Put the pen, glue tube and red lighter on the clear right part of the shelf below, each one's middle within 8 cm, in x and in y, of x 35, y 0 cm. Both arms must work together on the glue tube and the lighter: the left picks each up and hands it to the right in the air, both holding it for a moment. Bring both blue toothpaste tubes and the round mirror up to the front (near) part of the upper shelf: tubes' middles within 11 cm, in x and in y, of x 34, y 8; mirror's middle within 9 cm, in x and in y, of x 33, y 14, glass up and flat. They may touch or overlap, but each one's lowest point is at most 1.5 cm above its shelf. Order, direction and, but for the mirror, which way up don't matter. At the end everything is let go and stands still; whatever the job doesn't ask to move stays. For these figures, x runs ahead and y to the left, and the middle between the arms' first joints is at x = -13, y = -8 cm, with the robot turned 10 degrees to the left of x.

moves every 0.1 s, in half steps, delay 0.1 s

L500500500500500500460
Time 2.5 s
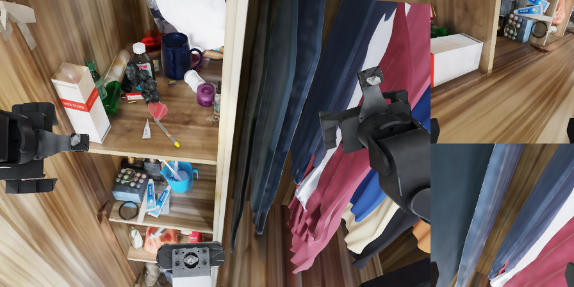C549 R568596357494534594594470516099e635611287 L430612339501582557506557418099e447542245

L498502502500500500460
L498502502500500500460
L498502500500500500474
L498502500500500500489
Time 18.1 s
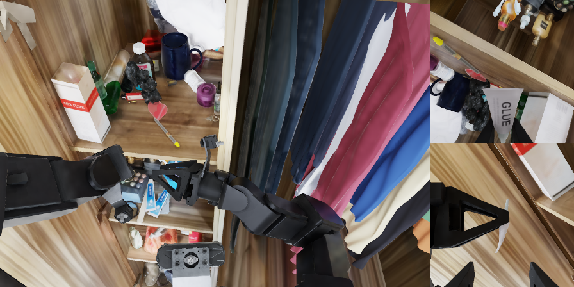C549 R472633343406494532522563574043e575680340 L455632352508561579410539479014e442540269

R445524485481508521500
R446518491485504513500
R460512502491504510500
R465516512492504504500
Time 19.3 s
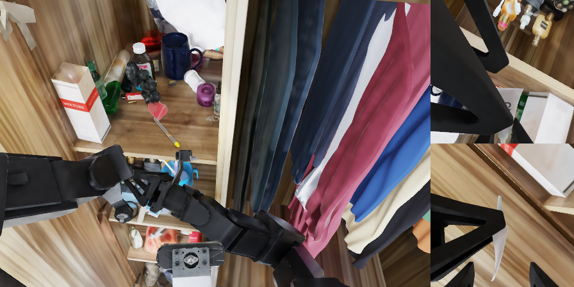C549 R458637345409486540517574565043e556691337 L455632352508561579410539479014e442540269

R484496505500500500460
R488496503500500500460
R492496502500500500473
R492496502502500498492
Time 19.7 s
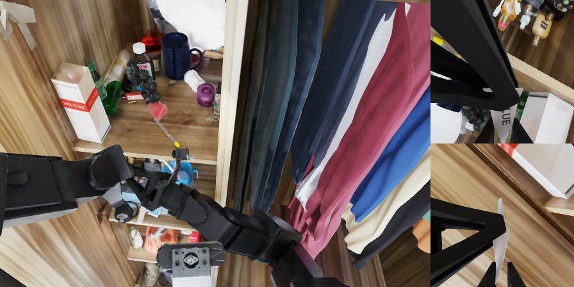C549 R457637345409486540517574565008e555691337 L455632352508561579410539479014e442540269

R492496500502500500492
R492496500502500500492
R494498500
R494498500
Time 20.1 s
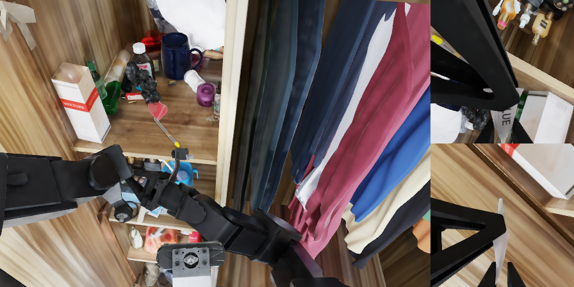C549 R456637345410486540518574565008e555691337 L454632352507560579410539479014e442540269

R496498500
hold
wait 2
L502502498500500498516
L502502498500500498516
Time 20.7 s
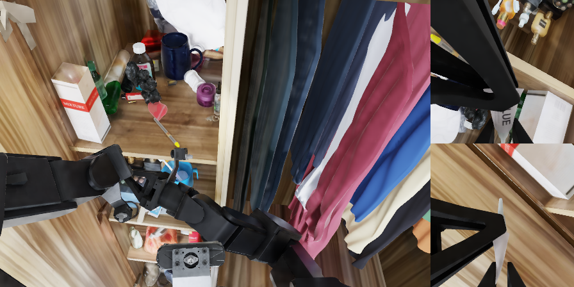C549 R456636346410486540518574565008e554690338 L454632352508560580411539479019e442540269

L500502498498500500511
hold
hold
hold
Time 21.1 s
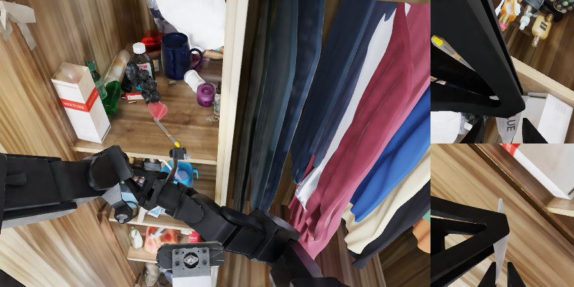C549 R455636345409486540518574565008e555691337 L454632351508561579411540479029e442540269

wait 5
R510528501502500498492
R518556499504502496492
R522582507498506492492
R518590507503510484492
R514584503513516479492
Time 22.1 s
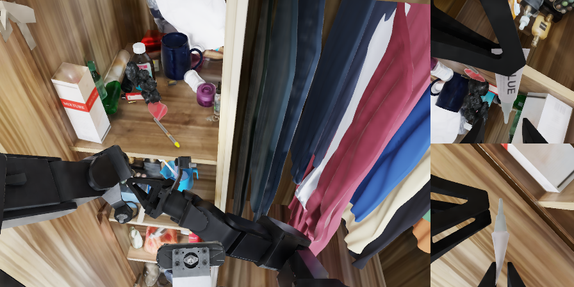C549 R458643345410485541520570569008e561693334 L454632351508561579411540479029e442540269

R508570500507510480492
R508570496507510480492
R512574499517516477492
R512592495518516471493
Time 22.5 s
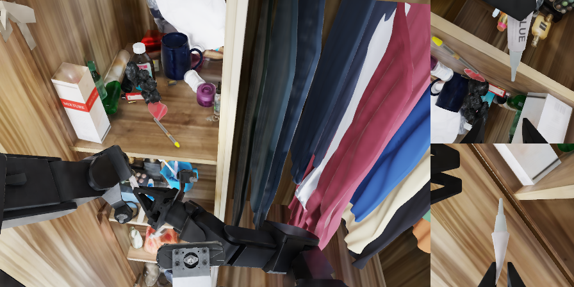C549 R460654345413489549534558574008e566692334 L454632351508561579411540479029e442540269

R512588497518518471493
R510586497518518471493
R508584494520516473493
R512584501520518471493
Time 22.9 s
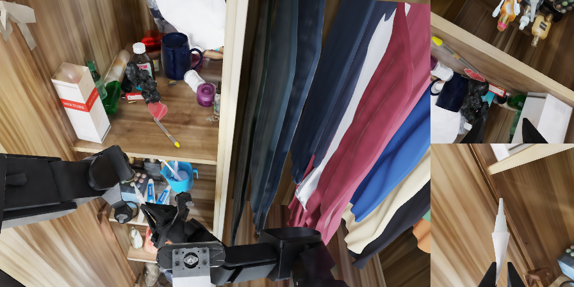C549 R463670343421495561555537575008e567691334 L454632351508561579411540479029e442540269

R514588505520520469493
R514586509514520471493
R513586515506520472493
R509560513503514480493
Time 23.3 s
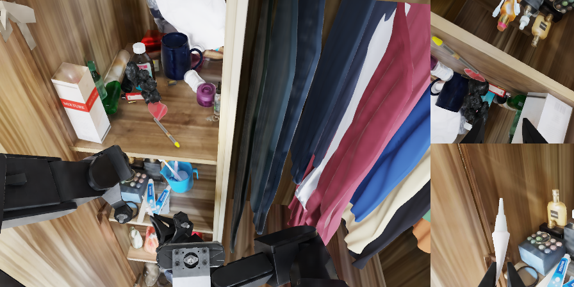C549 R467686346432503573572517567008e564691335 L454632351508561579411540479029e442540269

R507554516495516484493
R512556527489520485493e487524479
R505546520493514490493e493528476
R516556527483520491493
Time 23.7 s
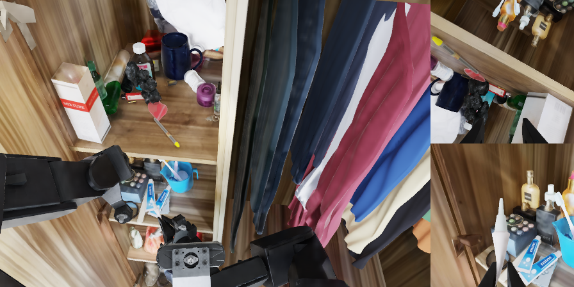C549 R470695350441512580581512558008e563693334 L454632351508561579411540479029e442540269

R520562535477526489493
R510540527484518495493
R507542522484516495493e492528473
R520558529477524491493e492530471
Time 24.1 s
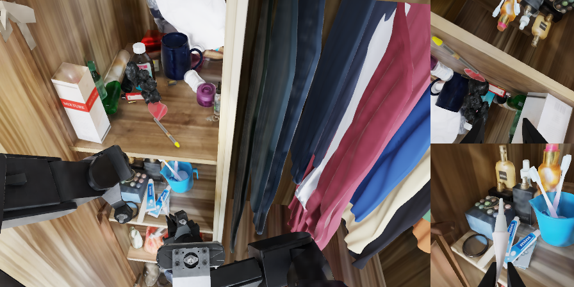C549 R474704356453526584588512545008e562696332 L454632351508561579411540479029e442540269

R515546525484520493493
R510542527484516493493
R518554533476522493493
R514540527484518493493e487520479
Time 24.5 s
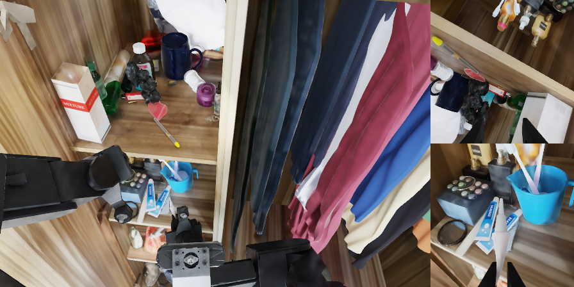C549 R479714362467540586594512531008e561698329 L454632351508561579411540479029e442540269

R512542527484518493493e483522477
R518564527474526492493
R513546523484520493493
R510542527484518493493
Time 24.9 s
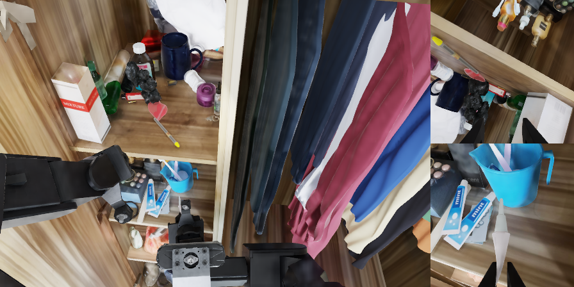C549 R482721368481550584598509517008e558700327 L454632351508561579411540479029e442540269

R520552533477522491493e479512489
R514538531484518493493e483516483
R518546527484520493493
R519564519477520491493
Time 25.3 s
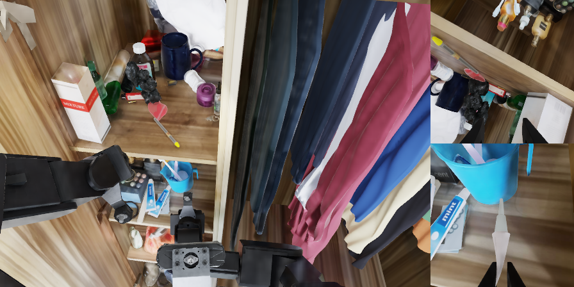C549 R486729374493560579600505505008e555701327 L454632351508561579411540479029e442540269

R515548521484518493493
R511538521490512495493e482524471
R505538514492508498493e486532461
R510552503488512501493
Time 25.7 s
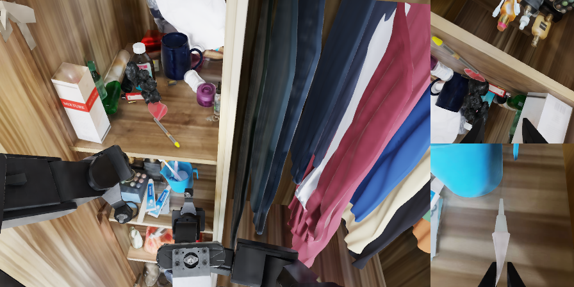C549 R489735379502565576600501496008e553703325 L454632351508561579411540479029e442540269

R506544498490506499493
R504530500494504500493
R500526498
R498530492494502502493e488524465
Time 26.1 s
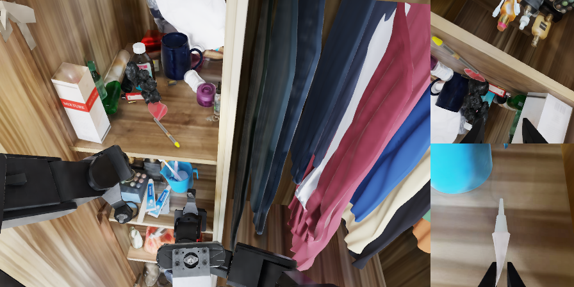C549 R490740381504566575600500494008e552706321 L454632351508561579411540479029e442540269

R496530492494502502493e488524463
R501534490494506502493
R500528494494504502493
R498522492494502502493
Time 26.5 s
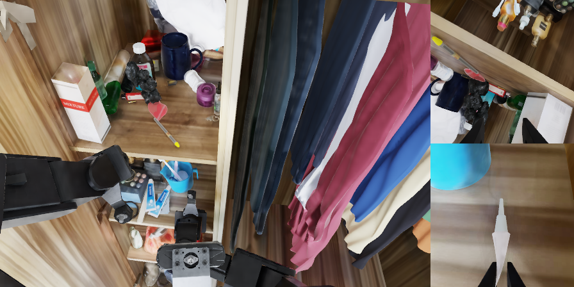C549 R490743382505567575600500494008e551708317 L454632351508561579411540479029e442540269

R497516490
R495514490
R495514490
R497514490
R497514490
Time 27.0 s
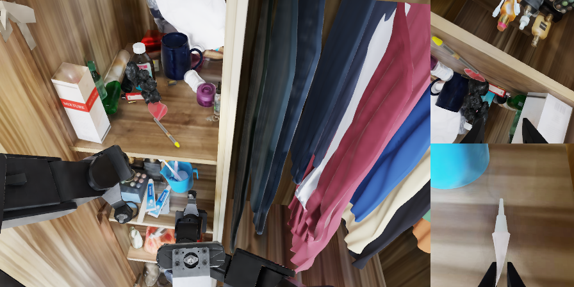C549 R490744381505567574600500494008e550708317 L454632351508561579411540479029e442540269

R496510492
R498504496
hold
hold
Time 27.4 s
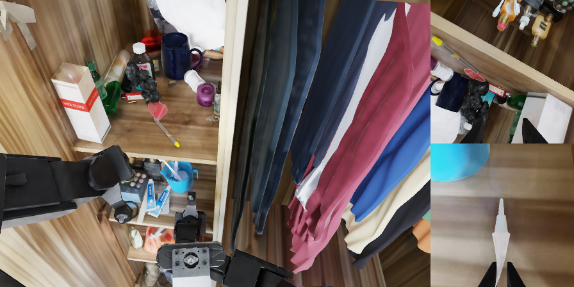C549 R490745380505568573600500493008e550709316 L454632351508561579411540479029e442540269

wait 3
R500500500500500500521
R500500500500500500521
R500500500500500500516
hold
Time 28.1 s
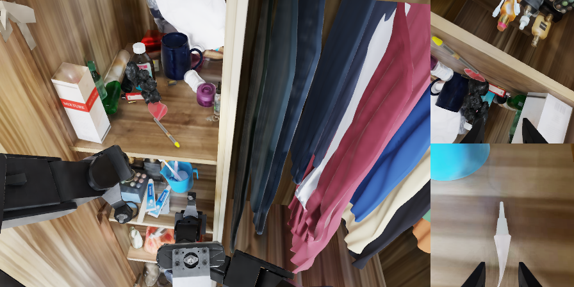C549 R490745380505568573600500493026e550709316 L454632351508561579411540479029e442540269

hold
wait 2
R490464495500496500500
R481426491500494500500
R449412513508478502500
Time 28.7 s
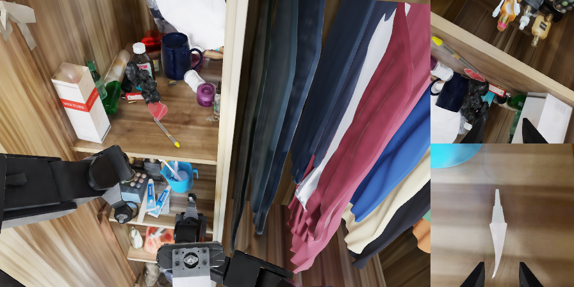C549 R488744376506573568600499493026e550707318 L454632351508561579411540479029e442540269

R434420540514468503500
R450452533506474500500
R446464529504474500506
R436462534504472500506e482474531
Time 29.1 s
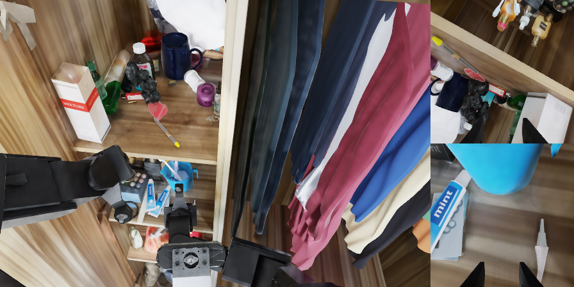C549 R477734381490571570599501513029e548702326 L454632351508561579411540479029e442540269

R440464537504474500500
R444468541504476500500
R447468545504476498500
R451468543504480498500
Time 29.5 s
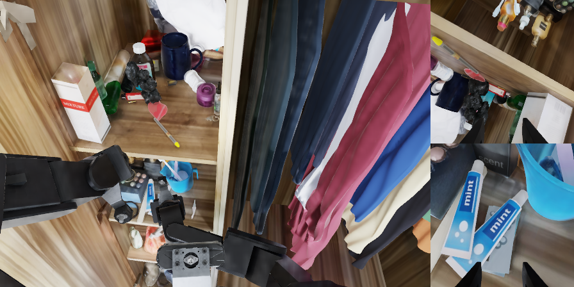C549 R463731385475571566594501534031e544698330 L454632351508561579411540479029e442540269

R455470541506482500506
R464482536504484498506
R476486535504488498500
R478484533504492498500
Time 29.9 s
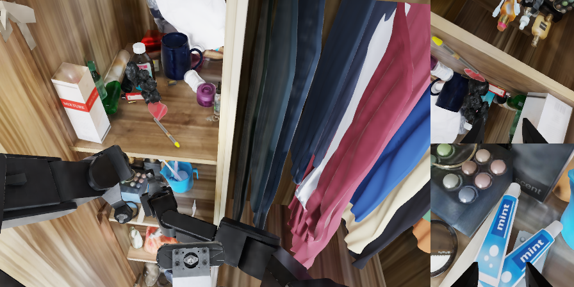C549 R454729389466571562589501546036e540694334 L454632351508561579411540479029e442540269

R484482527504494498500e490470525
R489488523e493474522
R497494522508498496500
R499508514
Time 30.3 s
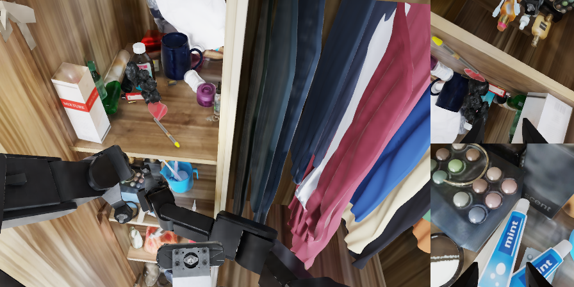C549 R452729393465570562588502548036e538691336 L454632351508561579411540479029e442540269

R495508510
R495508510
R496506508
R500502508
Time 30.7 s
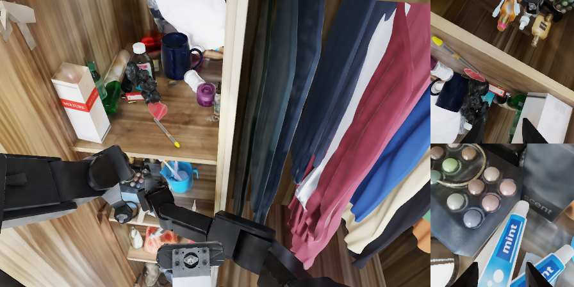C549 R451731394465570563588501548036e537691336 L454632351508561579411540479029e442540269

R500496506
R500494506
R500494506
R500494506
R500494504
R498496502
R500496502e501490510
R500496502e502490508
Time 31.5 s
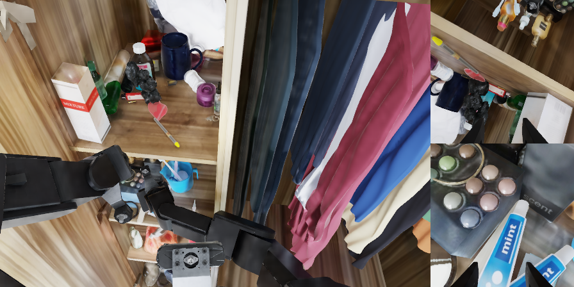C549 R451732394465570562588501548036e537691336 L454632351508561579411540479029e442540269

R502492508
R504494508
R504498504
R504498504
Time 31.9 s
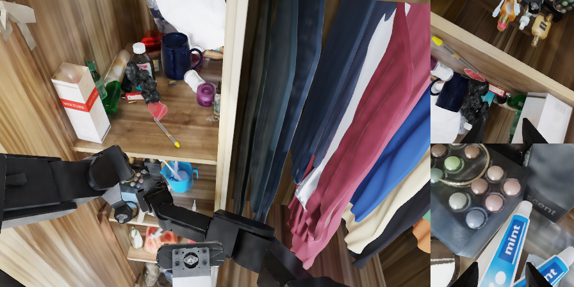C549 R450731394465570563587500549036e537690337 L454632351508561579411540479029e442540269

R504498502
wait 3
L502502504500502502500e500500504
L505504516496504506500e501502516
L510506533489506509500e500502532
